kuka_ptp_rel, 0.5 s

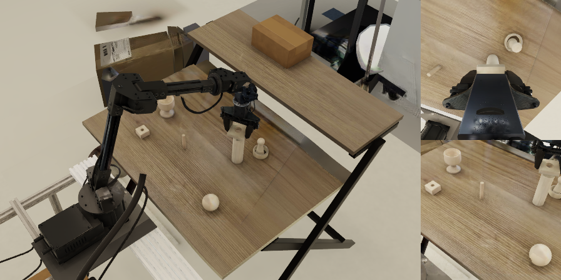R joints -12 18 -3 4 74 -39, 362 -68 115, 0 2 -100, 44 -90 -2, 43. Camera -228 -669 993, 43 52 -74, 77 -64 0

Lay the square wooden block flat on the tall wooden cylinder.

PTP_REL {A1 0.31, A2 0.58, A3 1.85, A4 -1.47, A5 -2.27, A6 -0.68}
GRIP(0.0)
